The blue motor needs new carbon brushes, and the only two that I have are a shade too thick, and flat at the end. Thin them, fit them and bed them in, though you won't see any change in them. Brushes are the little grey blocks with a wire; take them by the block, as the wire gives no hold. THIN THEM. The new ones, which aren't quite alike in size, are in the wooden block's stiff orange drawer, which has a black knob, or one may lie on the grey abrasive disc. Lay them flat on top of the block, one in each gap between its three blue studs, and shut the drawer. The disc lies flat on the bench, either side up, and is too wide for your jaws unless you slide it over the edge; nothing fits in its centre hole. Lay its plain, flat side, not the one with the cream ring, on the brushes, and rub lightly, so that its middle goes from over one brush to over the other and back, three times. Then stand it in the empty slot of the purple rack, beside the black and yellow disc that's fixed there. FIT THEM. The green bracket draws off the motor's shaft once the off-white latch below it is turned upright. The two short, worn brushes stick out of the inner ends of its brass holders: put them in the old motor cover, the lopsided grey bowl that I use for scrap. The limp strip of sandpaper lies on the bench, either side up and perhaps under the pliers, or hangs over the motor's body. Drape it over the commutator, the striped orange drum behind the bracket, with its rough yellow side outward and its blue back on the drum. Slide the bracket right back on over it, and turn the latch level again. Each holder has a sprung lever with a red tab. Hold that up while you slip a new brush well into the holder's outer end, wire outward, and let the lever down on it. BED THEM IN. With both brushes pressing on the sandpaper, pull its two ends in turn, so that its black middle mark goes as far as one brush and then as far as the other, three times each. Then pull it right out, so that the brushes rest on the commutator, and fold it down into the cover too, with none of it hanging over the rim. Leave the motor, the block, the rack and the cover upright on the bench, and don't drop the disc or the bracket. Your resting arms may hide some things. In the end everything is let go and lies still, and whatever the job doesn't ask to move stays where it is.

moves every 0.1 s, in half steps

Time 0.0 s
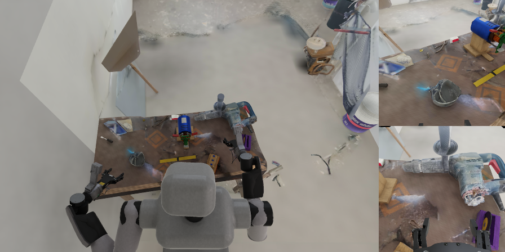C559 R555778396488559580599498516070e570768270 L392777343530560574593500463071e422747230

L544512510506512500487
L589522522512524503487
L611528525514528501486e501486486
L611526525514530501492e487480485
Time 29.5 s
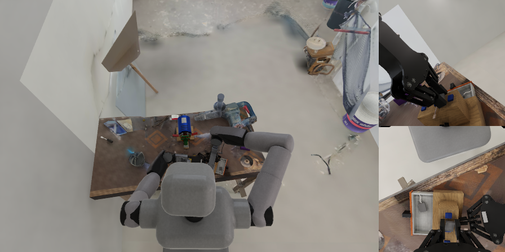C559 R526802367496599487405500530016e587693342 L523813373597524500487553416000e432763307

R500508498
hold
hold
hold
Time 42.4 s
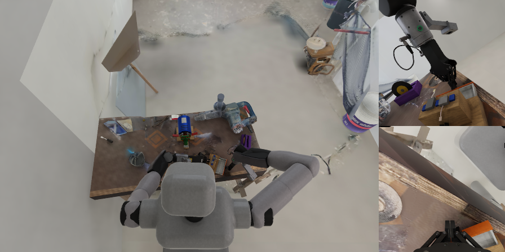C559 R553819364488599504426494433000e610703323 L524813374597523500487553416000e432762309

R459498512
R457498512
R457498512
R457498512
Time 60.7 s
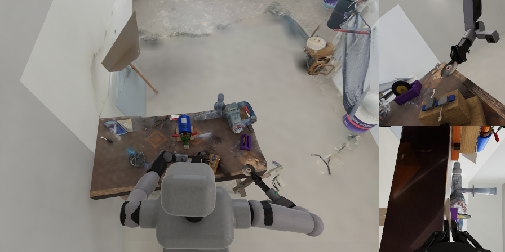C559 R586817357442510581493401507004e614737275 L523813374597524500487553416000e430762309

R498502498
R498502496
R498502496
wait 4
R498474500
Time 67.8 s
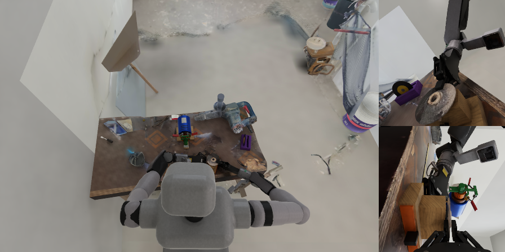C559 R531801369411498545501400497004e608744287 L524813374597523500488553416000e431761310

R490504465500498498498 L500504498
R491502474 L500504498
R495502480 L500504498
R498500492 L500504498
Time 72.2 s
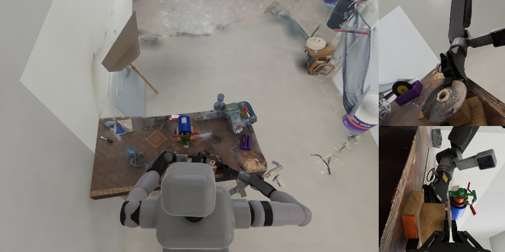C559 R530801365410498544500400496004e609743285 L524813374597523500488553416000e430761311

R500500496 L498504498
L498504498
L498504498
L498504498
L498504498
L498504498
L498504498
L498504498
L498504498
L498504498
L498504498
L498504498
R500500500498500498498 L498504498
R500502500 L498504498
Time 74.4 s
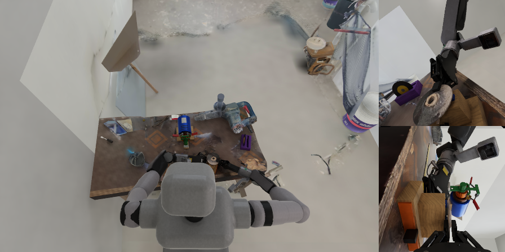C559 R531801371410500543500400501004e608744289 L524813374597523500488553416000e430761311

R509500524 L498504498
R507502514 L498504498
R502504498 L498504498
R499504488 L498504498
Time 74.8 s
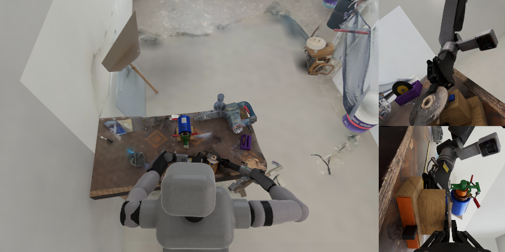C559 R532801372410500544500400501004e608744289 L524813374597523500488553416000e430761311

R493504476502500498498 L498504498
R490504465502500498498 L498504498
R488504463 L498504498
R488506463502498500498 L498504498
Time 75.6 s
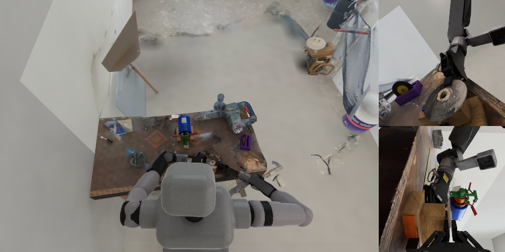C559 R530801364410500544500400498004e610743285 L524813374597523500488553416000e430761311

R503500514 L498504498
R509498526498500500497 L498504498
R512498539 L498504498
R514500543 L498504498
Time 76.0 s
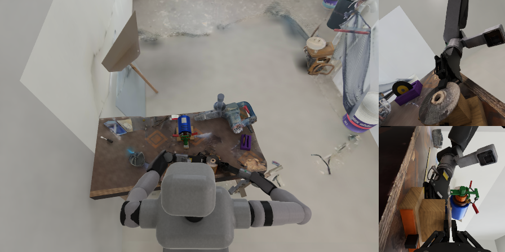C559 R531801368410500543500400500004e609743287 L524813374597523500488553416000e430761311

R514500541500504500497 L498504498
R512500535 L498504498
R509500522 L498504498
R507502514 L498504498
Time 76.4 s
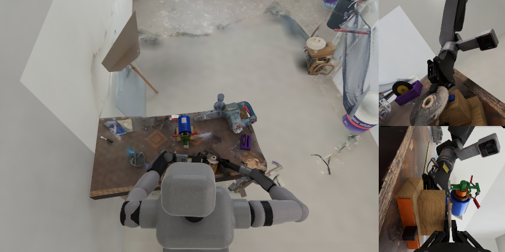C559 R532801372410500543500400501004e608744289 L524813374597523500488553416000e430761311

R502504500 L498504498
R498504490
R495504476
R490504465502498498498
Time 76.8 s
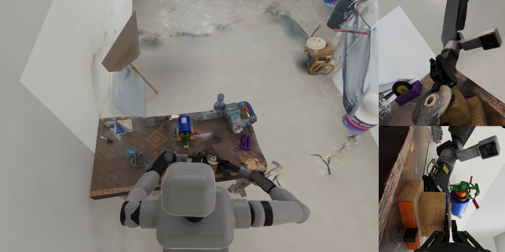C559 R532801371410500545500400500004e608744288 L524813374597523500488553416000e430761311

R488504463
R488504463
R491504472500500500498
R493504478
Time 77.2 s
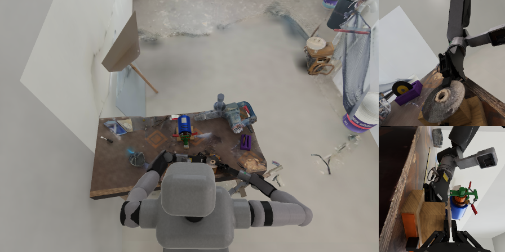C559 R530801365410500544500400498004e610743285 L524813374597523500488553416000e430761311

R496502492
R500500502
R505498516
R509498528
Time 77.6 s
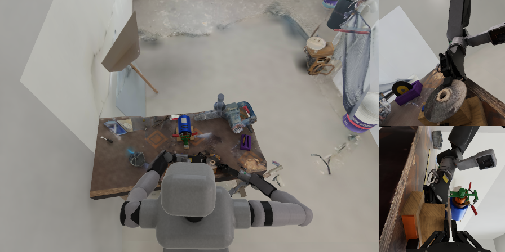C559 R530801365410500543500400500004e610743285 L524813374597523500488553416000e430761311

R512500539500500500497
R514500543
R516500545500504498498
R516500539
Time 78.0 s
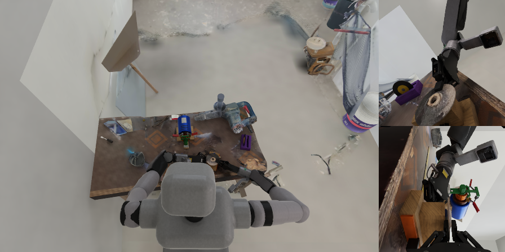C559 R531801370409500542501400501004e608744289 L524813374597523500488553416000e430761311

R515500529 L500504498
R513502521
R508504506
R504506496
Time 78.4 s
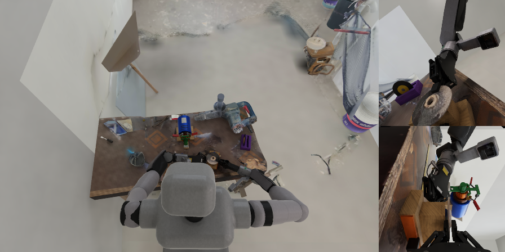C559 R531801371409500542501400501004e608745290 L524813374597523500488553416000e430761311

R501504484
R497504472502502498498
R492504466502500498498
R488504463
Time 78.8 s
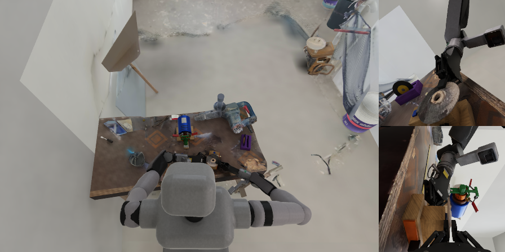C559 R531801368410500544500400499004e609743287 L524813374597523500488553416000e430761311

R491502474502498498498
R495502484
R496500492
R498500496
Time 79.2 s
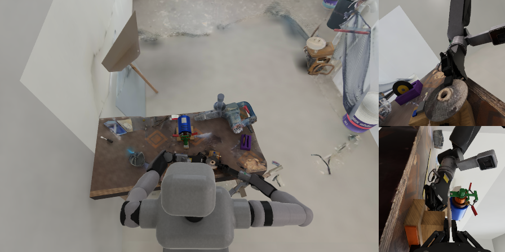C559 R530801364410500544499400498004e610743285 L524813374597523500488553416000e430761311

hold
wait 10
R500484500 L496492498
R500468500 L494484498
R522450507496512510498 L474478499498500498500
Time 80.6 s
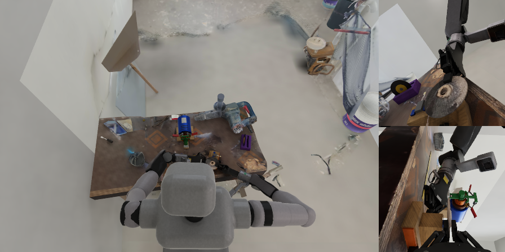C559 R530798363410501544499400500004e612740284 L522813373597524499486552416000e428761309

R545438516491524520498 L458472504496498494500
R579460520483540529498 L448462508471486483514
R603476525478554537498 L444452507445478473509
R609488525474556543498 L444456503439474471507
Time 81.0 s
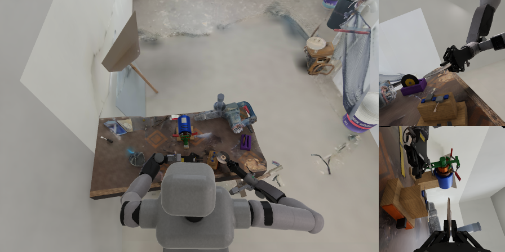C559 R548791368430490571524403510004e616735277 L511807373599513504501526403009e421761303

R607486525474556545498 L446456506439472469500
R601486531472554547498 L450460506441470467508
R593486532472550551498 L452464508443468467508
R584486538470548553498 L455468510443464467505
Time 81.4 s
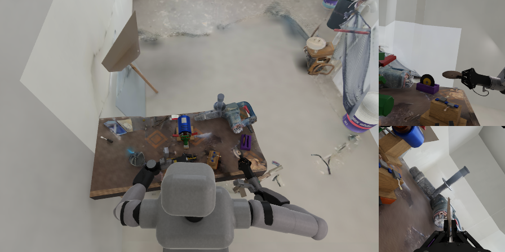C559 R567790374463490592556419514004e616733272 L502800373598498521521484403016e415762292

R578488542470548553498 L457470512443460467500
R568486545468544553498 L461476512448460466508
R560486549466540552498 L463478512452458466508
R550484554466538550498 L465484518452456464505
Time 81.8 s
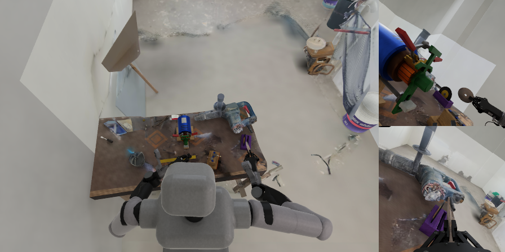C559 R584792383500513599589455506004e619728272 L492797377583491555538437432023e414763274

R541484558464536550498e510480508 L471484519454454460500e546510414
R531484563460534552498e507486514 L475492521456452456500e566512421
R525480565460534550498 L477494523460452454500
R511484571466526540498 L481502527462454452500
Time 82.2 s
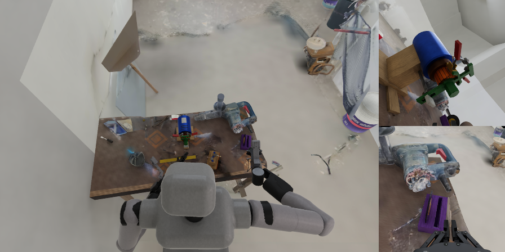C559 R591795391514545588599486492004e620726274 L488797381561492579533412466024e423764260

R502488576474520533498 L485502529464454450500
R495500564489514520498 L487508531466452448500
R487502555504506506498 L485508531466452446500
R487506527 L491502520481472467500
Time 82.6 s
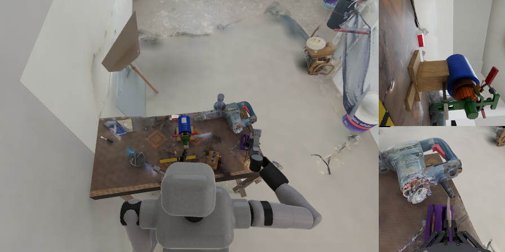C559 R590796403514557581599498484004e615736281 L485800386530499595504400498024e442765253

R494498510 L494492510496490490500e510500502
R502492504 L490494508e494502506
R502494504 L494494508
R502492504 L494492508
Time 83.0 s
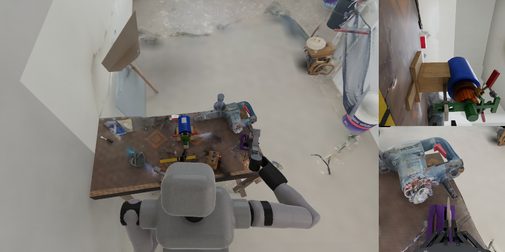C559 R589797404514557581599499484004e614737281 L485799387527500596500400500024e443765253

R502492504 L494494508
R502494504 L494494508
R502494504 L494494508
R502492504 L494494506
R500492504 L494494506
R500492504 L494496506
R502492504 L494496506
R502492504 L496496504
R500492504 L496496504
R500492504 L496496504
R500492504 L496496504
R502492504 L494496506
R502492504 L494496506
R500494502 L496498504
R500494502 L496498504
R500494502 L496498504
R502494502 L496496502
R502494502 L498498502
L498498502
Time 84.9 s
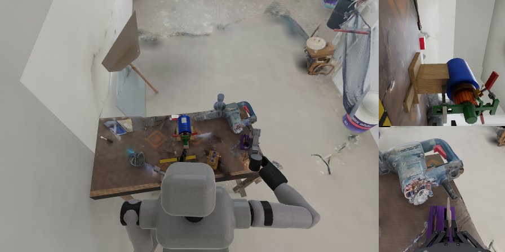C559 R589796404514556581599499484004e614737281 L485799387526499597499400499024e443765253

hold
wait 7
R500512500
R500524498
R498534498
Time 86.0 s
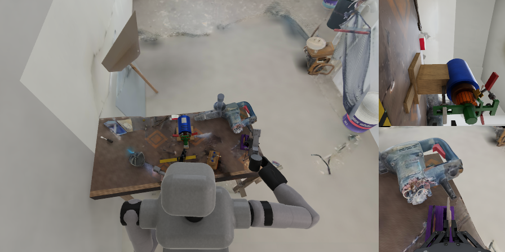C559 R589798404514556582599499483004e614738281 L485799388526499597499400499024e443765253

R496536498
R496538498
R496534500
R498520500498500500514
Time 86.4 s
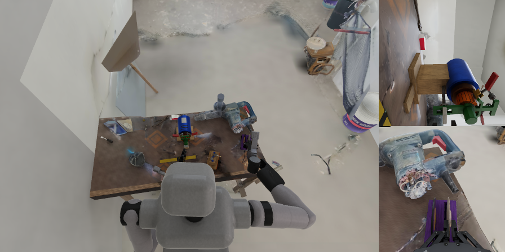C559 R589805404514556581599499483004e612740282 L485799388526499597499400499024e443765253

R498508502498500500513
R498502502500500500509
hold
hold
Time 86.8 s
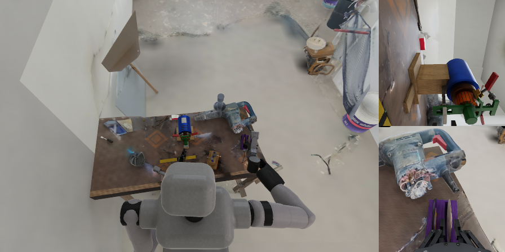C559 R589805404514557581599499483015e612741282 L485799388526499597499400499024e443765253

hold
hold
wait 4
R495482478
R492466454
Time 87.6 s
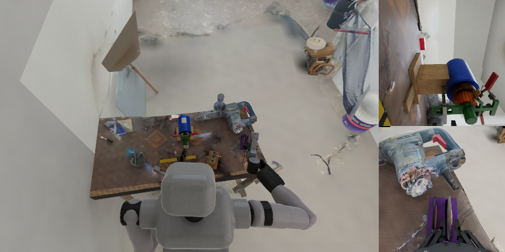C559 R588805402515557581598499483015e612740281 L485799388526499597499400499024e443765253

R477464441496488498508
R465472434490476496508 Le467502513
R444494445480452489505 Le461504514
R430514459475434483500 L506500498
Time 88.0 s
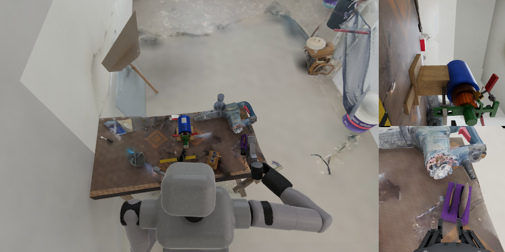C559 R580800390501563578600496503022e620727277 L484799388525499597499400500024e439766255

R431518467475432481508 L504500500
R429516469475430481508
R429514473475430481505 Le480502509
R431514477475432483500 Le475500511
